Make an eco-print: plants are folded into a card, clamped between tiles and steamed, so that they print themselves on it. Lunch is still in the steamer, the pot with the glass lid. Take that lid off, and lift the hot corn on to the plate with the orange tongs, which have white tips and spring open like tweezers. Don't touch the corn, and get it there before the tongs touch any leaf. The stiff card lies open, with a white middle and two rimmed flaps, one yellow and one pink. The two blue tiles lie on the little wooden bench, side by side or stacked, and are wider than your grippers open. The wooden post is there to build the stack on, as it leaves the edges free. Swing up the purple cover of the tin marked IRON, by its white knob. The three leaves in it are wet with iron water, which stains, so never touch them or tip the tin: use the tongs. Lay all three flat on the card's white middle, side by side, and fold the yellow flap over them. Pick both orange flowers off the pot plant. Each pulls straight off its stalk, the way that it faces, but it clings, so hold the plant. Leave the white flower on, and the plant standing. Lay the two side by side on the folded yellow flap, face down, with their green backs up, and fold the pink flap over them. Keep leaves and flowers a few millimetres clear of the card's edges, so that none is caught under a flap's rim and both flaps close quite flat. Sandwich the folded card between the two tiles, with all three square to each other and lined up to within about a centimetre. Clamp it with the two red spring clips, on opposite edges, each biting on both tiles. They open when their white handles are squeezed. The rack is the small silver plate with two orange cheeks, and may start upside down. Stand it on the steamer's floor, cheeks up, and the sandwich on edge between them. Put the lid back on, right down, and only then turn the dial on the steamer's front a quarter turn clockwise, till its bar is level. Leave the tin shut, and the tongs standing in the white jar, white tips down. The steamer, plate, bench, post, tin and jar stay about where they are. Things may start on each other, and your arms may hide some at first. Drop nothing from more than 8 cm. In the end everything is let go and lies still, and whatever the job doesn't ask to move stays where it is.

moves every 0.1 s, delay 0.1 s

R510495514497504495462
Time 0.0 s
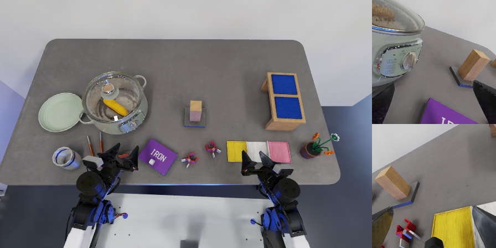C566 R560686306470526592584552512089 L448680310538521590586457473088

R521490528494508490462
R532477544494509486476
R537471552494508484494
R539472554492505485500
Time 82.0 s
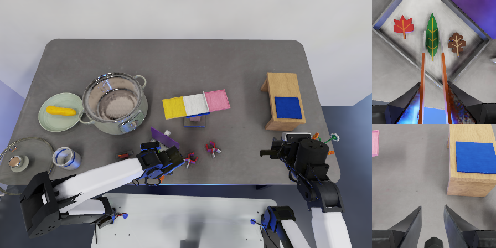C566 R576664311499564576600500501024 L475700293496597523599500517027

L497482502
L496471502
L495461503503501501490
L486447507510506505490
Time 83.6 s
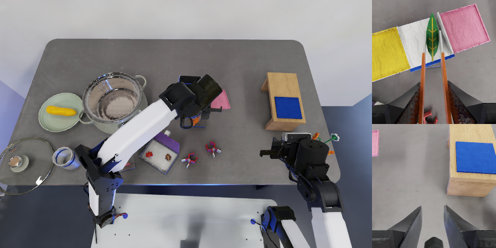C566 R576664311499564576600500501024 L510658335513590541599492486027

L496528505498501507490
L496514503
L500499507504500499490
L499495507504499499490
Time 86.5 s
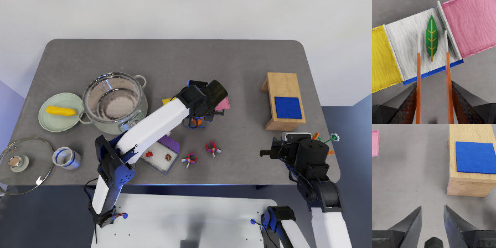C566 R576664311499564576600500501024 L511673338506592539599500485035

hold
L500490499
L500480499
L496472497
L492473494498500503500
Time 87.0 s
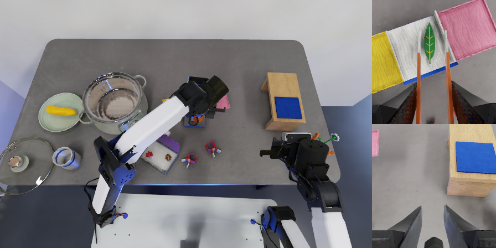C566 R576664311499564576600500501024 L511666339508591540599498485035

L474482477495499503500
L457493462492497503500
L450497457492496501500
L451499459493495500500
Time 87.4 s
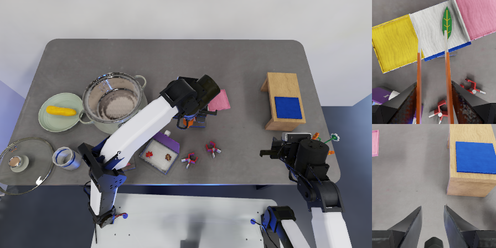C566 R576664311499564576600500501024 L497660327504594533599500487035

L452504459492492499500
L452505459490490499500
L452507461487484497500
L453510462484480496500
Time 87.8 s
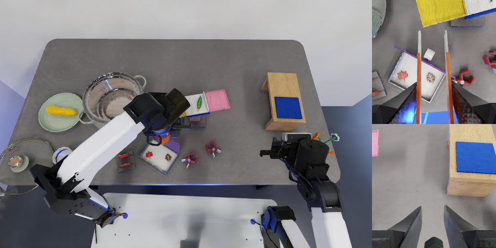C566 R576664311499564576600500501024 L480661314503597524600498497035

L462524469484481498500
L472535476485485499500
L483544485487490500500
L490545492491494500500
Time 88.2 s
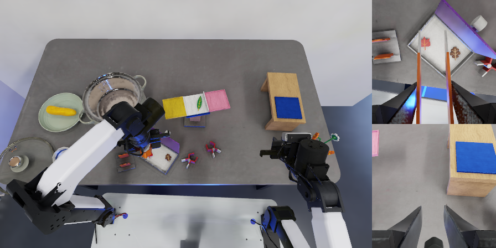C566 R576664311499564576600500501024 L465673303500600502598499521035

L497537497496497500500
L500529501
L501515502
L500505501
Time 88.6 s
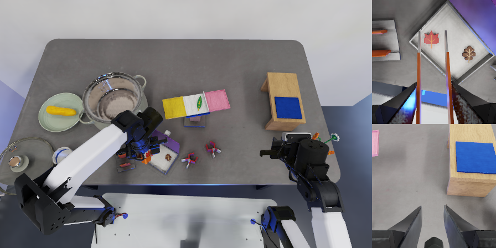C566 R576664311499564576600500501024 L464685302500600498597500523035

hold
hold
hold
L500510494
L501520489
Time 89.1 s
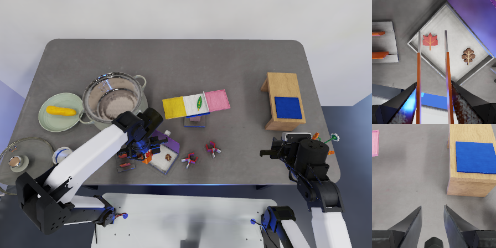C566 R576664311499564576600500501024 L464687301500600498597500524035

L502521491
L502517496
L502513500
L502510500
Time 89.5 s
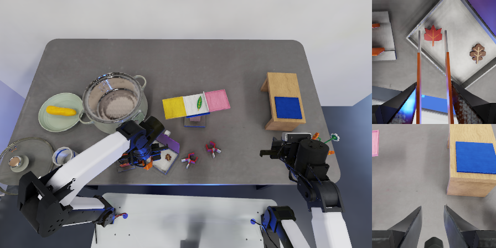C566 R576664311499564576600500501024 L464693298500600498597501524035

L501509500
L501510500
L501506501500500500465
L501502501500500500465
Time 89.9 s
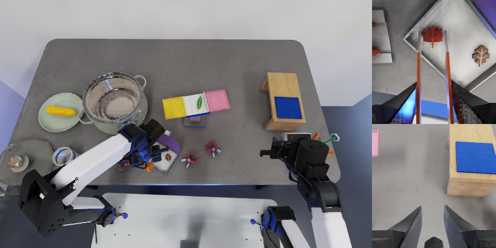C566 R576664311499564576600500501024 L464697298500600498597500524033

L500500501500500500469
L500500501500500500469
L500501500500500500469
L500500500
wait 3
L500494500
L500488500
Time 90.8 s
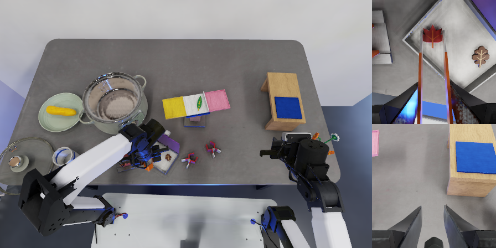C566 R576664311499564576600500501024 L464697299501600498597500524031

L500484499
L499483498
L498473498500501500490
L498463498500502501490
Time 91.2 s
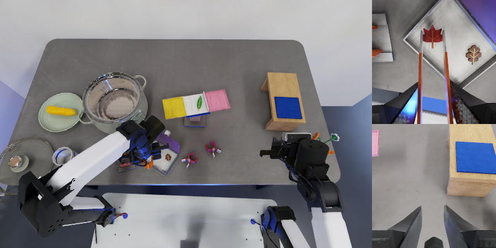C566 R576664311499564576600500501024 L465690300501600499597499524031

L496450504506509503490
L493443510512516506490
L495441522516522505490
L500444531516525504490
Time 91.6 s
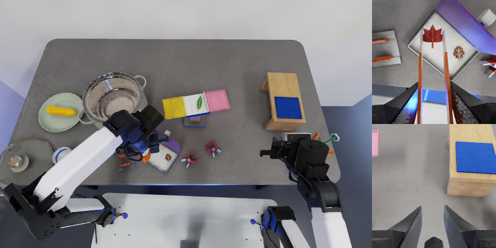C566 R576664311499564576600500501024 L465671303501599511599498512031

L513458543514528500490
L523470551511529497490
L535484554508531497490
L542491554507531497490
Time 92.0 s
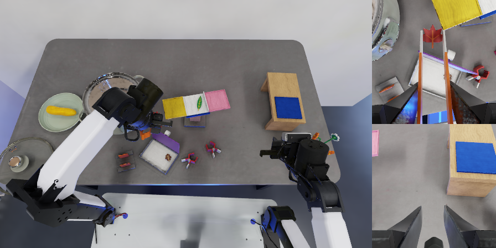C566 R576664311499564576600500501024 L474655323511596527596496474031

L543499549506529499490
L541503546506526500490
L533509535505521500490
L527515527504517500490
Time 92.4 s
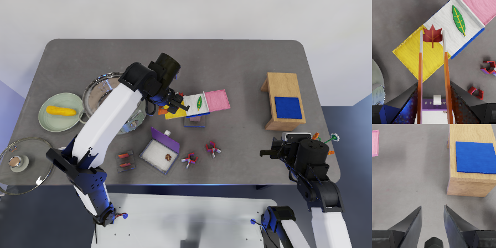C566 R576664311499564576600500501024 L488656339520594528585498447031

L516520515502510500490
L508524507501505499490
L504515502
L503501503502501498490
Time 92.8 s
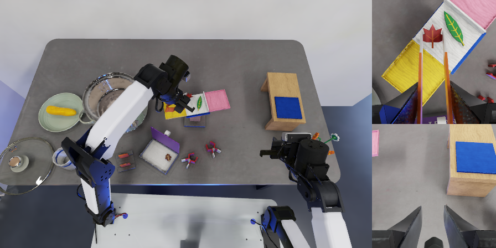C566 R576664311499564576600500501024 L493666343521594526578500438031

L503495502502501498490
L502497501
L502498501
L502498501
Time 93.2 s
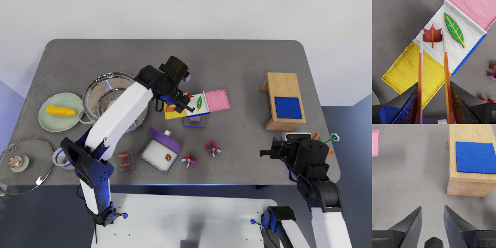C566 R576664311499564576600500501024 L493665344522594527578500438031

L502498501
hold
hold
hold
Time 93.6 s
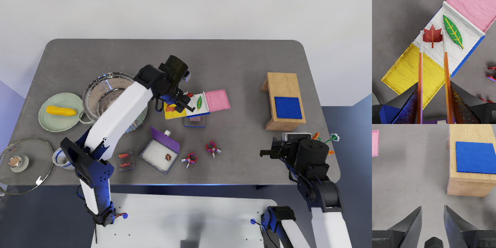C566 R576664311499564576600500501024 L493664344523593528578499437031

hold
L501509499
L501518498
L501517498
L502510500
L502506500
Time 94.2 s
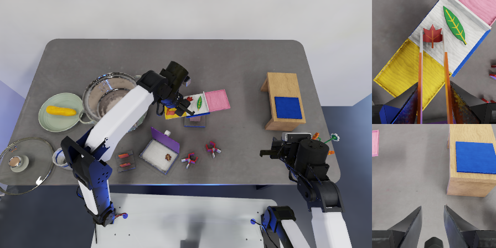C566 R576664311499564576600500501024 L493671343523594527578499437031

L501506500
L501503500501500500514
L500501499501500500506
hold
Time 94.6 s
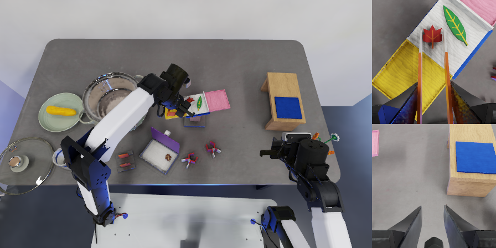C566 R576664311499564576600500501024 L494672344523593528578499437036

hold
hold
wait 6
L500490500
L500480500
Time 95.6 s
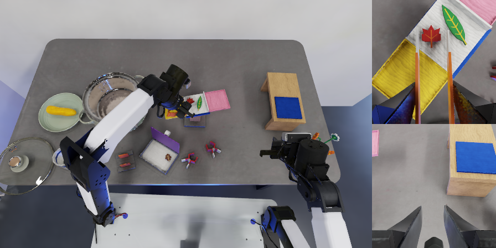C566 R576664311499564576600500501024 L494672343524593528578500437038

L499472498
L496472494
L488479472496504504500
L480487451495508506500
